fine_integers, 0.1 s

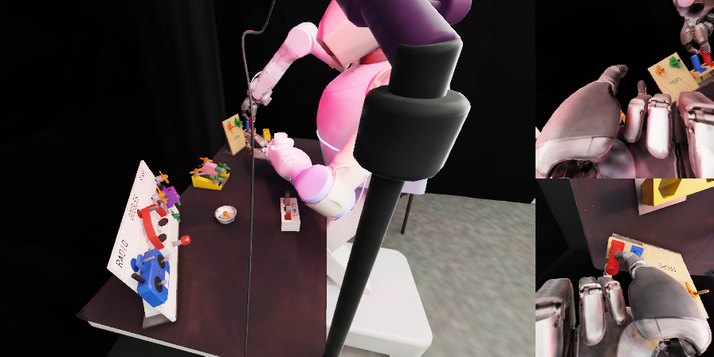R 522 -472 125, -16 -23 -96, -69 72 -5, 17, tips -48 -76 196, -46 -102 198, -28 -75 101, -8 -76 93, 11 -84 84. L 453 -110 199, 53 -68 51, 23 -46 -86, 34, tips -49 74 196, -47 116 195, -28 79 96, -7 80 91, 13 87 82. Camera 236 816 597, 12 -82 -55, -99 -15 0
52161,-47153,12545,10725,-26914,2230,1662,-4834,-7644,19650,-4618,-10238,19750,-2818,-7455,10084,-841,-7604,9285,1127,-8390,8368,45299,-11027,19946,-5027,12594,-22891,3380,-4929,7355,19577,-4742,11639,19494,-2767,7877,9630,-683,8017,9073,1253,8656,8221

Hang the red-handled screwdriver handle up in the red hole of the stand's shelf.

52245,-47124,12239,10708,-26949,2241,952,-4850,-7608,19666,-4606,-10207,19737,-2813,-7448,10091,-843,-7606,9283,1127,-8390,8368,45300,-11027,19945,-5037,12611,-22889,3615,-4905,7411,19562,-4712,11556,19470,-2767,7877,9629,-684,8017,9073,1251,8660,8217
